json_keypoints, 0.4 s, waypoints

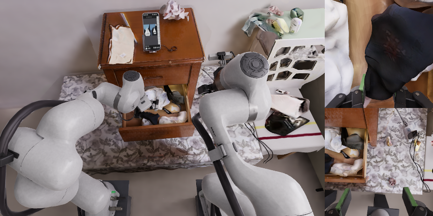R 344 -239 516, 40 3 -92, 14 -99 3, 91. L 407 103 200, -1 1 -100, -100 7 1, 46. Camera -104 -31 1187, 48 1 -87, -1 -100 -1
{"right": {"points": [296.1, -242.1, 626.0, 336.4, -183.9, 514.4, 351.7, -293.5, 517.7]}, "left": {"points": [407.9, 101.8, 319.6, 374.6, 105.5, 199.8, 439.9, 100.7, 199.4]}}

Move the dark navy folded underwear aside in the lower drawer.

{"right": {"points": [229.2, -271.0, 541.5, 260.3, -211.1, 427.9, 274.3, -320.8, 427.7]}, "left": {"points": [404.0, 94.1, 390.8, 391.1, 95.7, 270.8, 416.7, 93.9, 270.8]}}
